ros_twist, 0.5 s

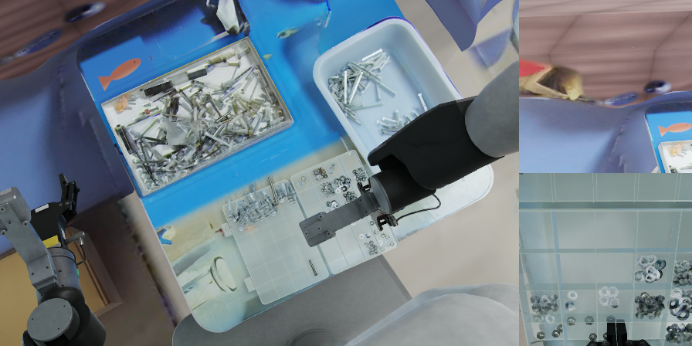R 193 -213 15, 1 0 -100, 98 -18 1, 0. L 479 230 195, 82 -12 -56, -15 -99 0, 70. Camera 164 38 1228, 15 -10 -98, -54 -84 0

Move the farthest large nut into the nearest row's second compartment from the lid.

right_twist: {linear: {x: 0.001, y: -0.002, z: -0.008}, angular: {x: 0.00, y: 0.00, z: 0.00}}
right_gripper: {position: 0.000}
left_twist: {linear: {x: 0.000, y: 0.000, z: 0.000}, angular: {x: 0.00, y: 0.00, z: 0.00}}
left_gripper: {position: 0.070}
